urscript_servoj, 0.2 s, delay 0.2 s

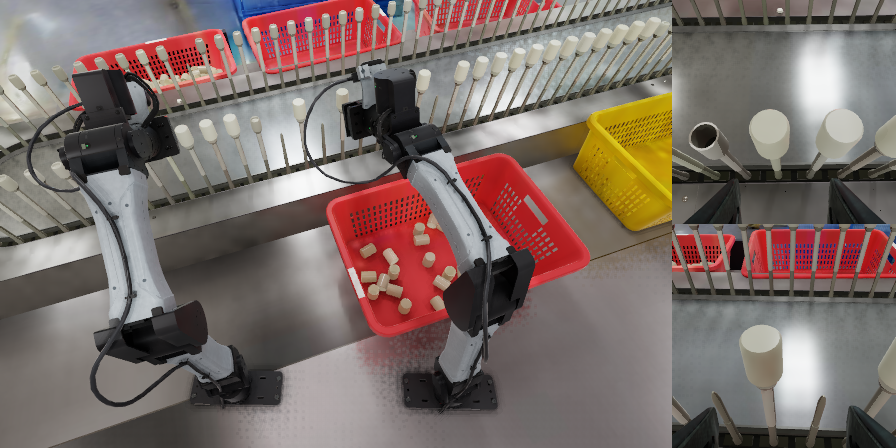R joints 22 103 110 -29 0 0, 502 -32 368, 86 34 -38, 38 -93 1, 62. L joints 17 90 120 -68 -2 -1, 375 357 396, 73 26 -63, 33 -94 0, 44. Camera -116 -4 874, 54 3 -84, 2 -100 -2
servoj([0.3880, 1.8013, 1.9238, -0.5051, 0.0056, -0.0083]) # right
rq_move(95) # right
servoj([0.2988, 1.5777, 2.0863, -1.1908, -0.0320, -0.0226]) # left
rq_move(141) # left

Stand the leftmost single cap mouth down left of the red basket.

servoj([0.4653, 1.7976, 1.9032, -0.4646, -0.0012, -0.0034]) # right
